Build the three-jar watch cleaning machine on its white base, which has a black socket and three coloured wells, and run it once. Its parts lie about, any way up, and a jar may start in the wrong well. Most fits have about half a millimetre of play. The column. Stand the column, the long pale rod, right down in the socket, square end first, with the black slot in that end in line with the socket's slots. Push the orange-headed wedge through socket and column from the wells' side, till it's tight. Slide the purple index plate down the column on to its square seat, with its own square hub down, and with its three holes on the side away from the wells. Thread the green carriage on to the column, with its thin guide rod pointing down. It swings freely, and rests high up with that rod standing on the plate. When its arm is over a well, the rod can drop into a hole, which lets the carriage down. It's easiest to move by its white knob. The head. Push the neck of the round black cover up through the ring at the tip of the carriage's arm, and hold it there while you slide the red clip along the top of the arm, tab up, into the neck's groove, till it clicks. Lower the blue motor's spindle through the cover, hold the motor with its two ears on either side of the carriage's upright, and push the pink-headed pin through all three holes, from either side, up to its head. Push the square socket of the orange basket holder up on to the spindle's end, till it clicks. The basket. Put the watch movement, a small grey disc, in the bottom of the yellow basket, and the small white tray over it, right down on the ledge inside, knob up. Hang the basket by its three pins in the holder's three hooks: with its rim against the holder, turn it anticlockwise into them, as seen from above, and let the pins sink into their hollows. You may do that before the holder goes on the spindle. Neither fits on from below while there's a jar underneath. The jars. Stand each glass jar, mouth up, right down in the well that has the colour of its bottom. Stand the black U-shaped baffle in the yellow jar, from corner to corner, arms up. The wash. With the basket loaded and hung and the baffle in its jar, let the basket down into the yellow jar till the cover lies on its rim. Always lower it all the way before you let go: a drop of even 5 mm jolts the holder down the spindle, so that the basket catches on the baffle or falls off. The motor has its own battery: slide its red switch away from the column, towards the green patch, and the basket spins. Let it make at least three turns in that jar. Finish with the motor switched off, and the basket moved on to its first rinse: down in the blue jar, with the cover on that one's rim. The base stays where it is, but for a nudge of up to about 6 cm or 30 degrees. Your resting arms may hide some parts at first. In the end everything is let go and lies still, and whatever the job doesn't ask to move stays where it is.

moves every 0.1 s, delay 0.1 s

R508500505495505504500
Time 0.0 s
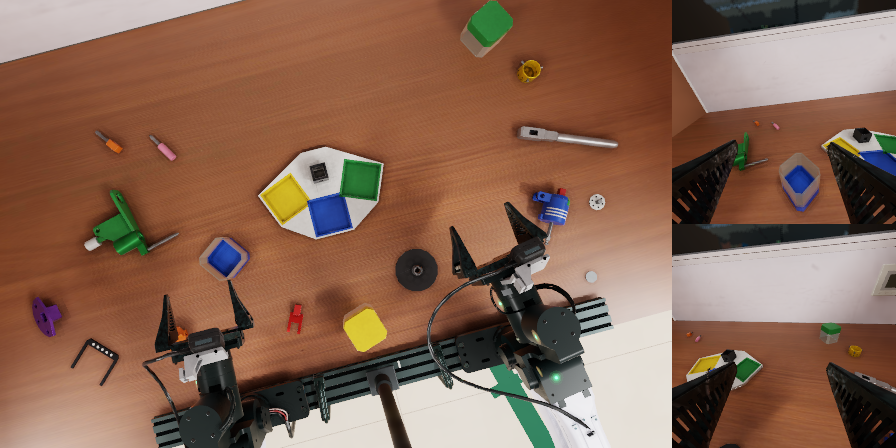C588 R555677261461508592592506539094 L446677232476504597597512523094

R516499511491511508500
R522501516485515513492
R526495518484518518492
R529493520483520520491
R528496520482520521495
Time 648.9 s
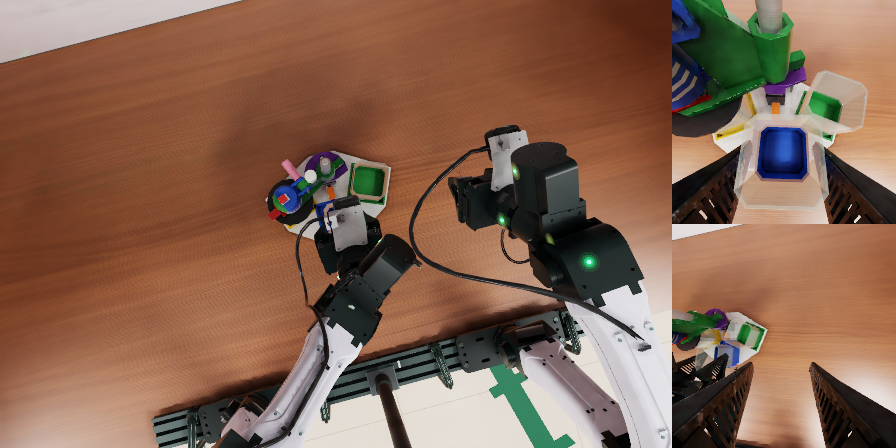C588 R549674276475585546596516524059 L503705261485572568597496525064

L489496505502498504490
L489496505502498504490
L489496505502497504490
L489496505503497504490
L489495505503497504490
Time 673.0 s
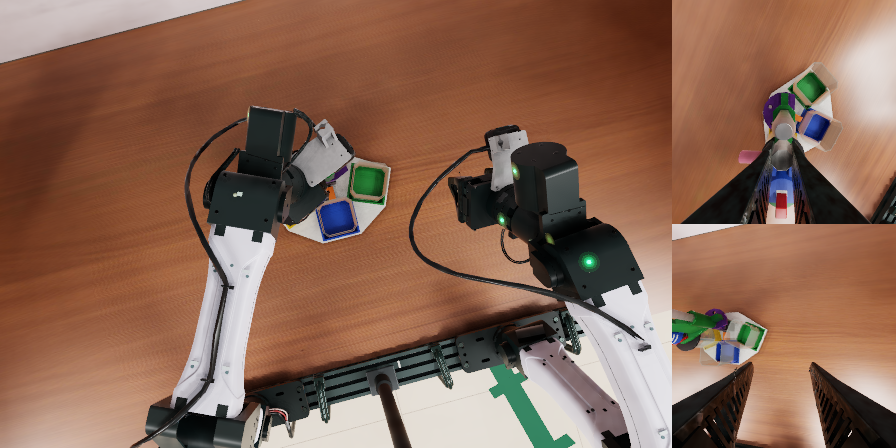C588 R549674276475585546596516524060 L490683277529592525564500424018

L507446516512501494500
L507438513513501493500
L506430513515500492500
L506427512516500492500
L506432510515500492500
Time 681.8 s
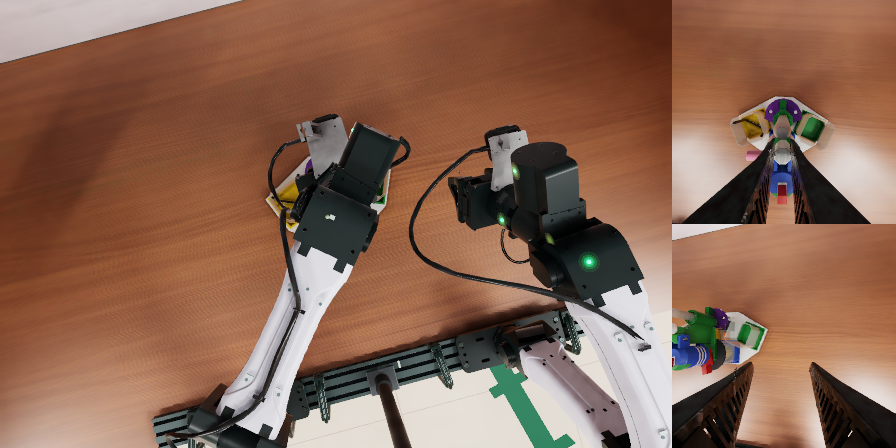C588 R549674276475585546596516524060 L498677276487591539595500530018

L498491496503500499500
L498494494501501500500
L498497493500501500500
L498497493
L498497493
L498500493499501500500
L498503492498502500500
L498503493498502500500
L499503493498502500500
L498503493
L498503493
L498503493
L498503493
L498503493
L498503493
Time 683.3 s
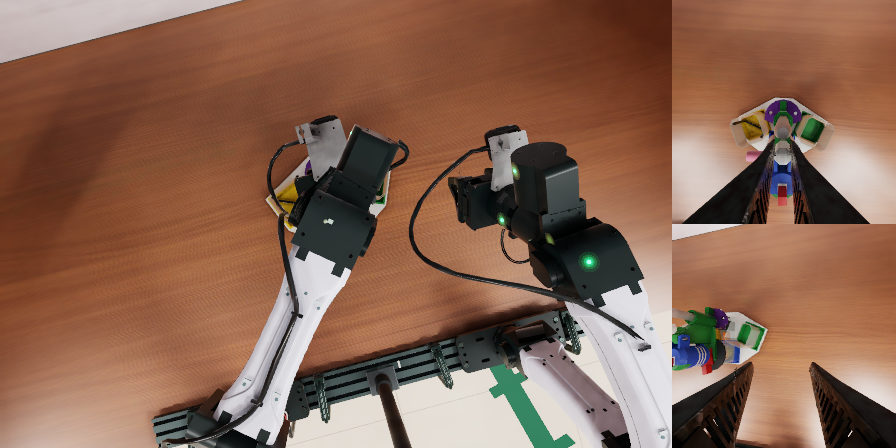C588 R549674276475585546596516524060 L497677276488591540595499531018

L499503494497502500500
L500502495
L500502496
L500502496
L500502496
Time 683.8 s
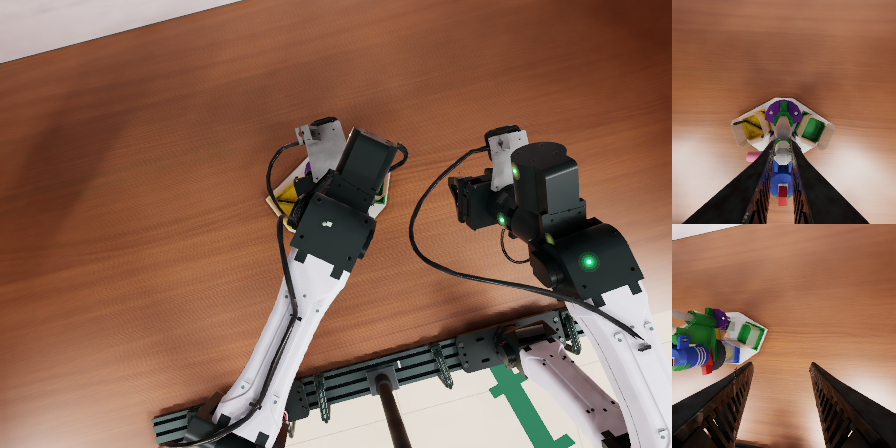C588 R549674276475585546596516524060 L497677276488590541595500530017

L500502496
L500502496
L500502496
L500502496
L500502496
L500502496
L501502496498501500511
L501502496498501500511
L500500499499500499506
L500494506503499499500
L502478503506499499500
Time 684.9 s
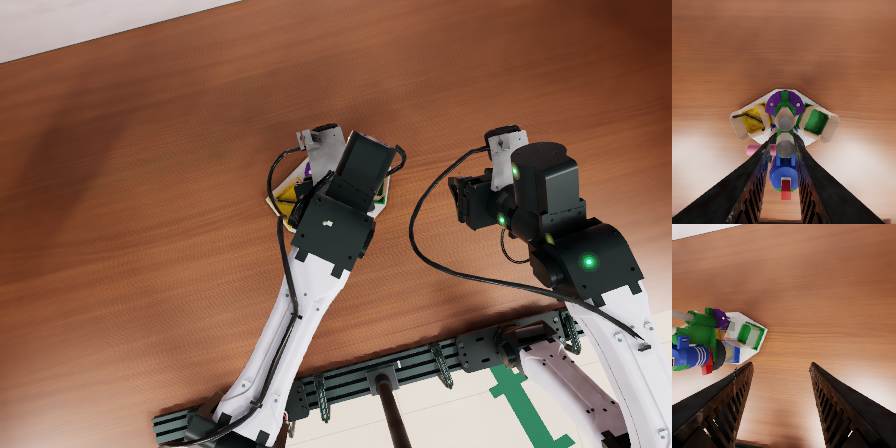C588 R549674276475585546596516524060 L497679273489593536596500528028

L504464500507499499500
L504458500509498498500
L505455504511498497500
L501467504508497499500
L499473504507497500500
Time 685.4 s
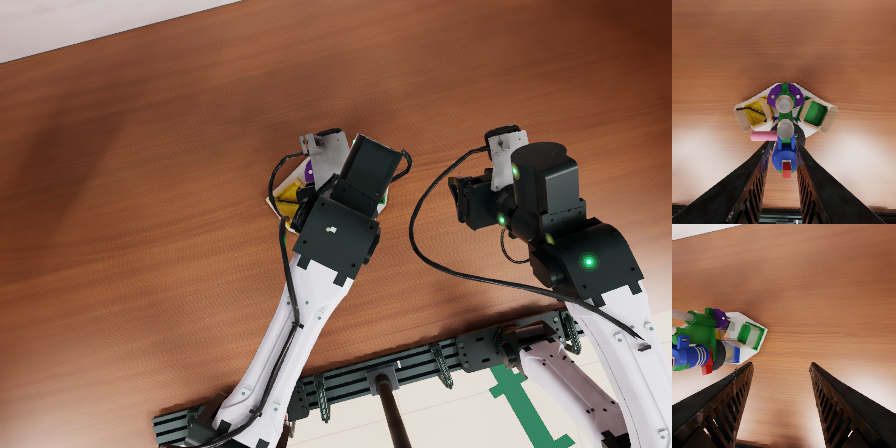C588 R549674276475585546596516524060 L498676269489594533596502527028

L500477507508498500500
L500480509508498499500
L500479509509498499500
L500479509509498499500
L500479509509498499500
L500480509509497499500
L500479509509498499500
L500480509508498499500
L500480509508498499500
L500480509508498499500
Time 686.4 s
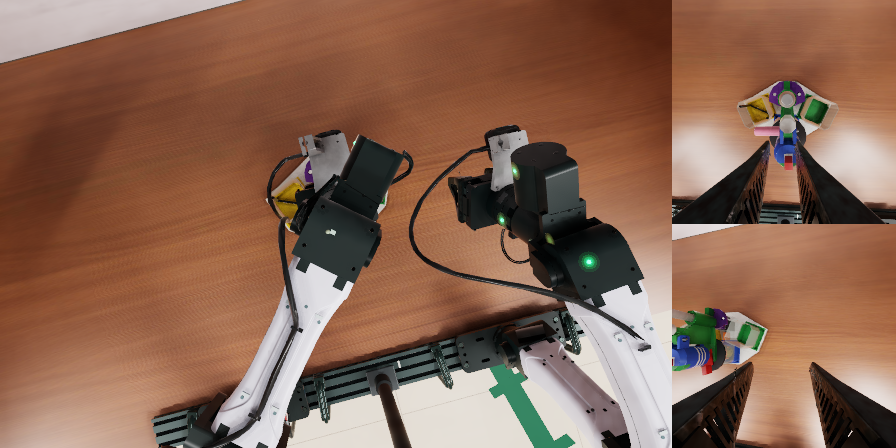C588 R549674276475585546596516524060 L498674269488594532596503527028

L500482508508498499500
L500483508508498500500
L499483507507498500500
L499483508507498500500
L499483508507498499500
L499483508507498499500
L499483507507498499500
L499483507507498500500
L499484507507498500500
L499484507507498499500
L499484507507498499500
L499484507507498500500
L499484507507498499500
L499484507507498499500
L499484507507498499500
L499484507507498500500
L499484507507498500500
L499484507507498499500
L500484506506498499500
L500485506506498499500
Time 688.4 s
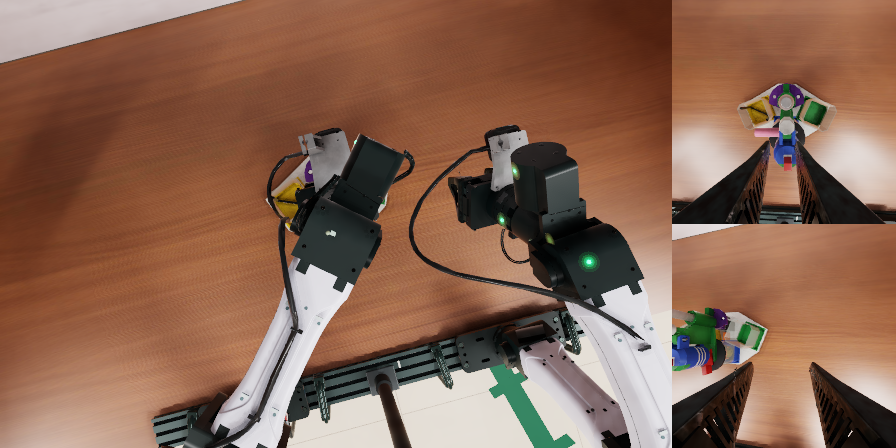C588 R549674276475585546596516524060 L498673269488594533596502527028

L500485506506498499500
L499486505506498499500
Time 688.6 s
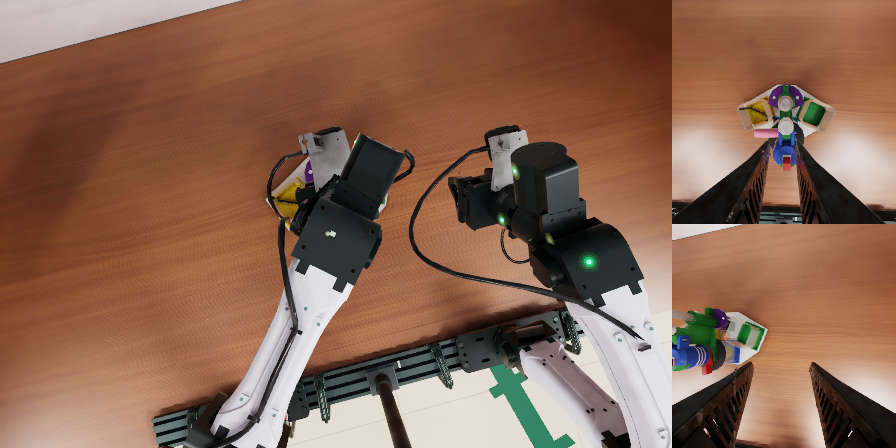C588 R549674276475585546596516524060 L498673269488593534596502527028

done
